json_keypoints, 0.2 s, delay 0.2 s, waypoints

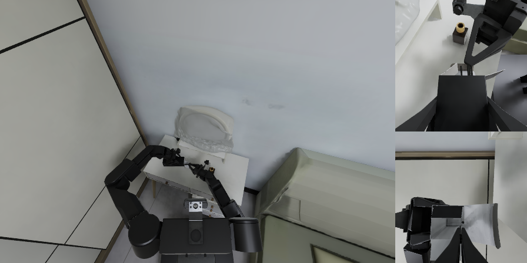R 453 47 173, 60 80 -2, -2 0 -100, 1. L 470 118 205, -2 -71 -70, -100 1 2, 50. Camera -78 -11 1206, 63 0 -78, -1 -100 -1
{"right": {"points": [380.9, -49.4, 174.8, 453.0, 46.7, 183.5, 452.5, 46.7, 162.2]}, "left": {"points": [472.2, 203.4, 289.2, 434.9, 118.6, 205.3, 504.7, 117.8, 204.0]}}

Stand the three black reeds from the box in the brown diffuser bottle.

{"right": {"points": [389.2, -85.3, 179.1, 463.2, 9.2, 188.6, 463.0, 9.2, 168.6]}, "left": {"points": [469.7, 243.1, 284.0, 436.6, 158.5, 198.9, 503.1, 159.7, 197.8]}}
